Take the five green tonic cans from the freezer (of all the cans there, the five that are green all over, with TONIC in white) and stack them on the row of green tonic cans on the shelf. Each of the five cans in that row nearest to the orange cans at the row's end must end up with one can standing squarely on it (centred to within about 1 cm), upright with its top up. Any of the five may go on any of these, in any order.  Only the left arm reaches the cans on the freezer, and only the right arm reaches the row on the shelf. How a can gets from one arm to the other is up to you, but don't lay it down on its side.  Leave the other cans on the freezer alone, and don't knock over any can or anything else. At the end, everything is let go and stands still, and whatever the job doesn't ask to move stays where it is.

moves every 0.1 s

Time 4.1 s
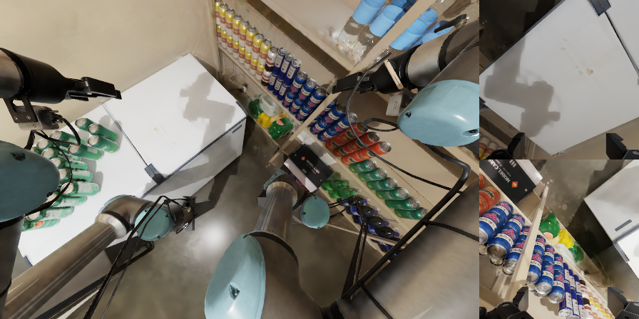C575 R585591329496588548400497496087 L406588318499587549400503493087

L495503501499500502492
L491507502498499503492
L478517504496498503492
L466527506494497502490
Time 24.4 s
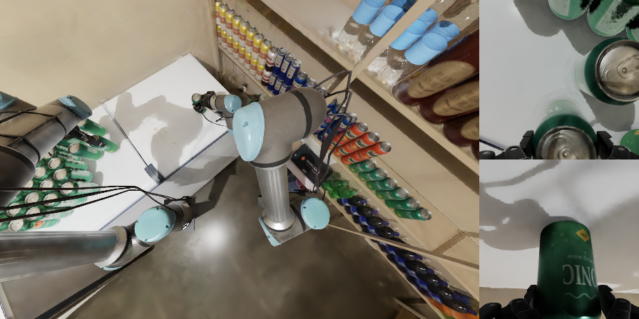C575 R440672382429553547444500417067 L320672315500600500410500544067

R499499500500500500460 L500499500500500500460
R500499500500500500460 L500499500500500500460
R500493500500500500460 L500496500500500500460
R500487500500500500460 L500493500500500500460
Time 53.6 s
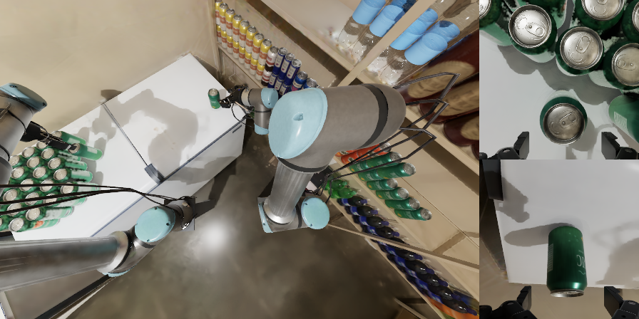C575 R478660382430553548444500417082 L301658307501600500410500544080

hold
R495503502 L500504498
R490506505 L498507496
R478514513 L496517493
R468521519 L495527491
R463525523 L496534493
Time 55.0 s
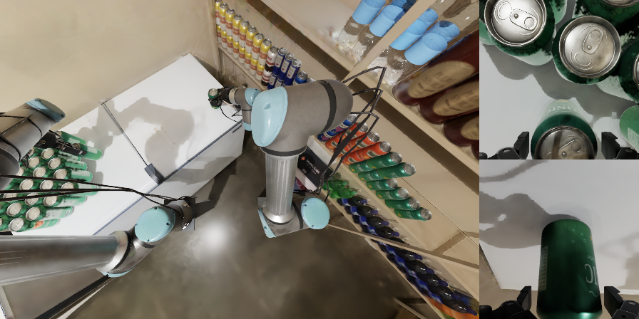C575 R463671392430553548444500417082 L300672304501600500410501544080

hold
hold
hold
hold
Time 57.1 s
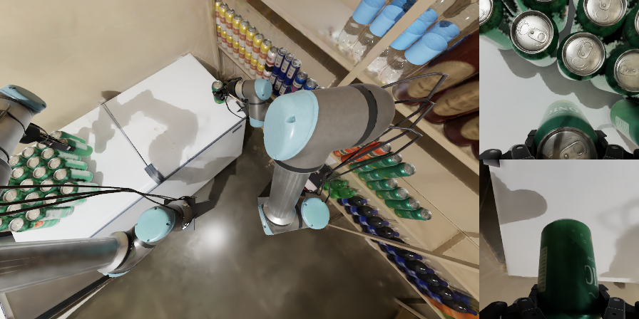C575 R473655388430553548444500417063 L301657305500600500410501544063

R600482460500504500490 L539460520
R606484457500504500490 L554473528
R609485455500504500490 L566484534
R611486454500504500490 L575493538
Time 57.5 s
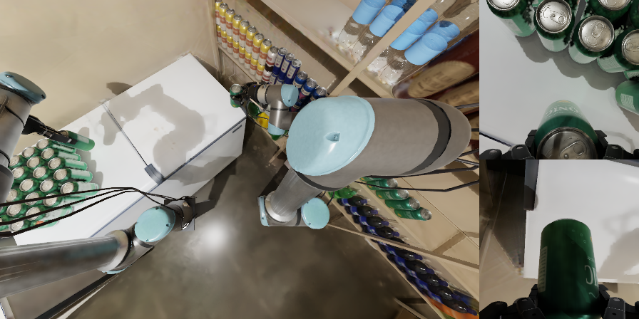C575 R499650378432553550441500419063 L313650311500600500410500544063

R611486454500504500490 L580498541
R611487454500504500490 L583500542
R610487453500504500490 L584501543
R609488451500504500490 L585502543
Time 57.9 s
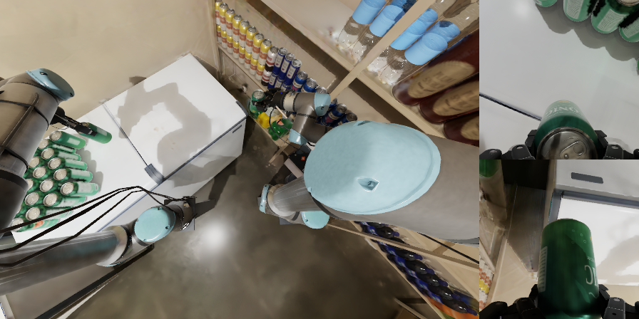C575 R526647367434554552438500421063 L333649322500600500410500544063

R608488449500504501490 L585502543
R604490447500505501490 L585502543
R601491445501505501490 L585502544
R598492441501505501490 L586502544
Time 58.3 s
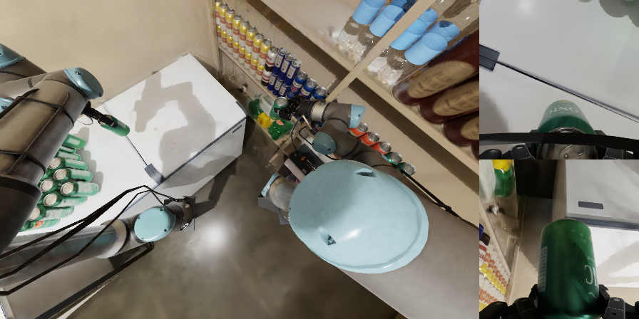C575 R552645355436554554436500423063 L353650332500600499410500544063

R597493438501505501490 L586502544
R596494433501505501490 L586502543
R596494430501505501490 L586502543
R593495425501505501490 L586502543
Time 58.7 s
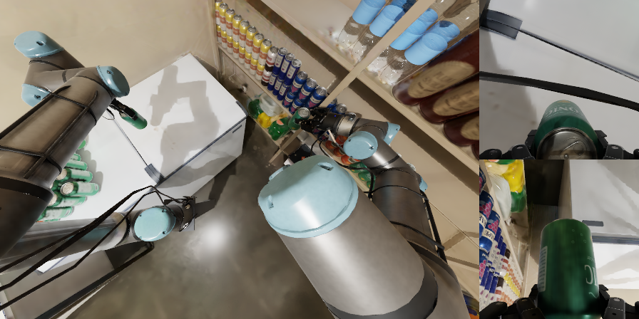C575 R576644340438554557432500426063 L373651343500600499410500544063

R591495422501505501490 L586503543
R588497419500505501490 L585502545
R586498416500506501490 L585502545
R584500414500506501490 L585502545
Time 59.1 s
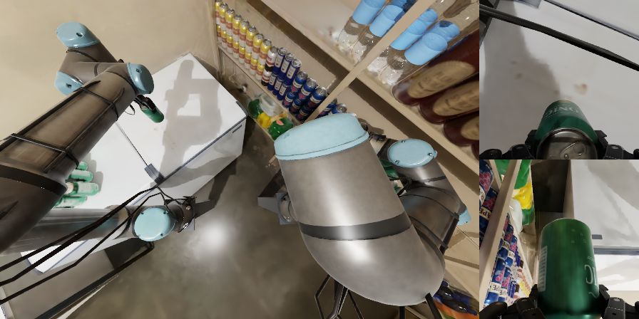C575 R598643321441553560429500430063 L394651353500600499410500544063

R583502412500506500490 L586502545
R583503410501506500490 L586502545
R582504409501506500490 L586503544
R583505409501506500490 L586503544
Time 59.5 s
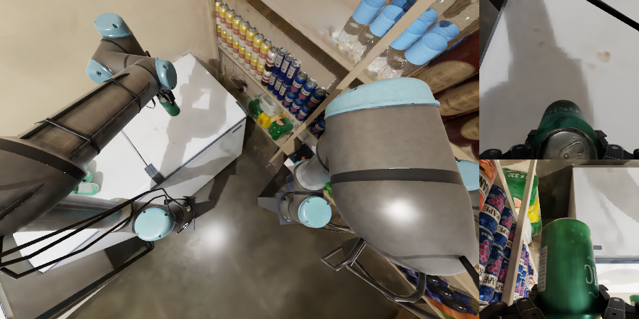C575 R619644300444553563425500434063 L414652364500600500410500544063

R583505409500506501490 L586503544
R585506410500509501490 L586503544
R586507412500511501490 L586502544
R590508416500517500490 L586504544
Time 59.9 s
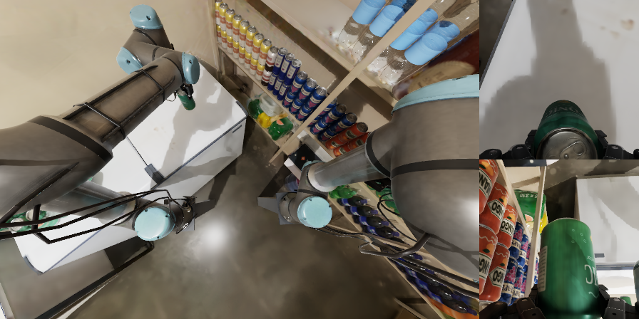C575 R639645279448553567421500439063 L435652374500600500410500544063

R594509420500521500490 L586506544
R599510427500528500490 L581515541
R603511433500534500490 L576523539
R598511443500537500490 L563530532
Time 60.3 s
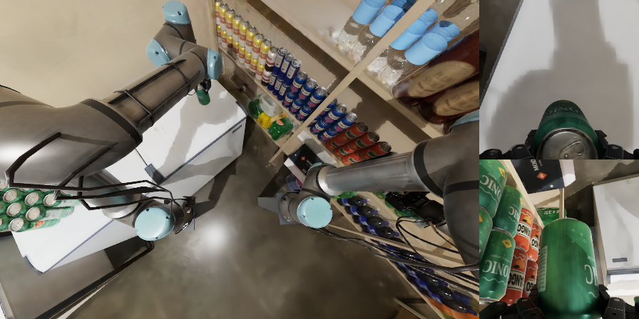C575 R662647261464553577409500457063 L454655384500600499410500544063

R592511452500538500490 L551535526
R574509464500532500490 L536531519
R557507473500525501490 L525526513
R537505482500516501490 L515518508
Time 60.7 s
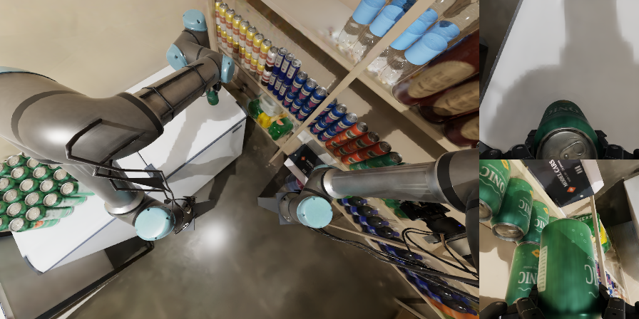C575 R681649252486553584401500484063 L464663389500600499410500544063

R522504489500510501490 L509511505
R512503494500505500490 L505506503
R507502497 L503503502
R504502499 L502501501
